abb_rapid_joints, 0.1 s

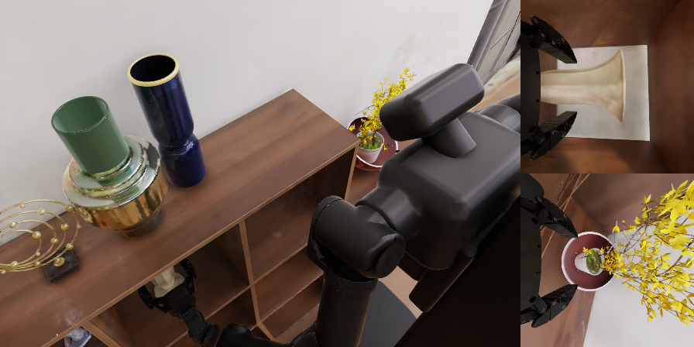R joints 51 -24 -30 -121 -25 14 29, 305 -394 148, 80 27 -53, 31 -95 0, 105. L joints 13 22 19 -65 31 -33 -30, 429 513 148, 100 1 0, 1 -100 0, 105. Camera -165 514 1142, 53 -34 -78, -60 -80 -5
T_ROB_R: MoveAbsJ [50.9,-24.4,-30.3,-121.3,-25.2,14.1,28.8], vmax, fine, tool0;
T_ROB_R: g_MoveTo 105.2;
T_ROB_L: MoveAbsJ [12.5,21.9,18.6,-64.6,30.5,-32.6,-29.6], vmax, fine, tool0;
T_ROB_L: g_MoveTo 105.2;

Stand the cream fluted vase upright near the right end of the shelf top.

T_ROB_L: MoveAbsJ [11.4,22.1,18.4,-63.7,30.3,-32.2,-29.4], vmax, fine, tool0;
